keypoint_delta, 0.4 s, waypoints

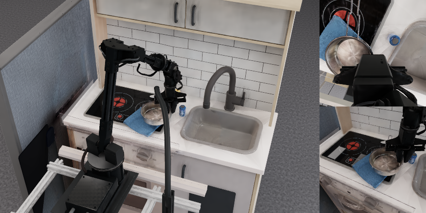R 32 877 1093, 1 100 1, 100 -1 8, 6. Camera 930, 0 62 78, 100 0 0

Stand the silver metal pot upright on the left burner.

R423496545505499505492499495
